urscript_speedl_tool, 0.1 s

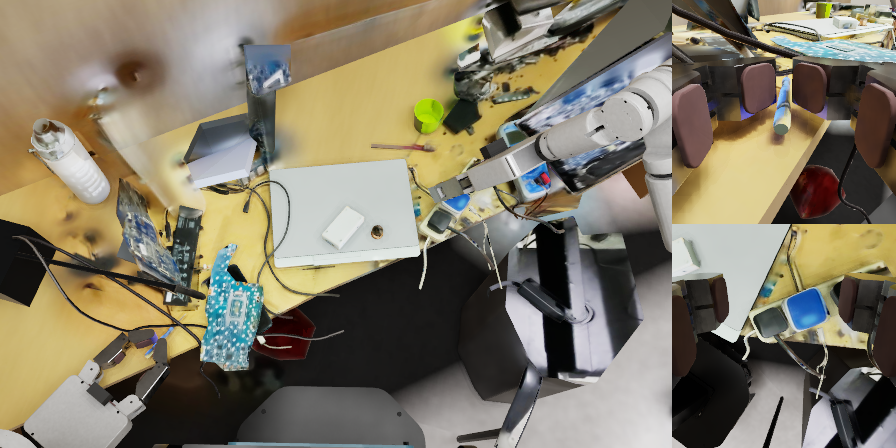R 247 1072 519, -29 93 24, 86 14 50, 101. L -363 1214 232, 57 17 80, 82 0 -58, 13. Camera 1241, 0 93 37, 100 0 0

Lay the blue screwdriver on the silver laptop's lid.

speedl(in_tool([0.000, 0.000, 0.000, 0.00, 0.00, 0.00]), a=5) # right
rq_move(0) # right
speedl(in_tool([-0.002, 0.004, -0.006, 0.00, 0.00, 0.00]), a=5) # left
rq_move(223) # left
